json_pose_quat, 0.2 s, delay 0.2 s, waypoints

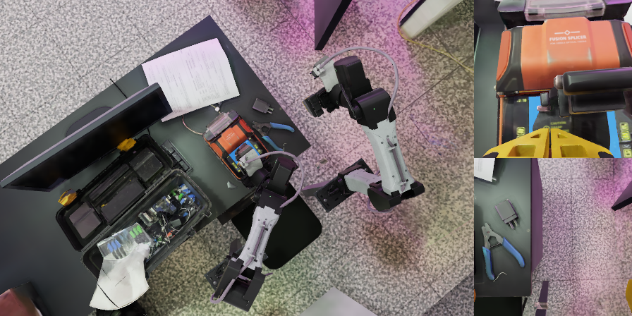R 280 -273 307, 47 0 -88, 2 -100 1, 94. L 264 9 132, 78 5 -63, 4 -100 -4, 0. Camera 168 108 1429, 9 -7 -99, -59 -81 0
{"right": {"position": [0.280, -0.273, 0.307], "rotation": [0.003, 0.970, 0.010, 0.244], "gripper": 0.094}, "left": {"position": [0.264, 0.009, 0.132], "rotation": [0.026, -0.902, -0.010, -0.431], "gripper": 0.000}}

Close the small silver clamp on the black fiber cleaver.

{"right": {"position": [0.280, -0.273, 0.308], "rotation": [0.003, 0.970, 0.010, 0.245]}, "left": {"position": [0.265, 0.007, 0.137], "rotation": [0.017, -0.898, -0.014, -0.439]}}
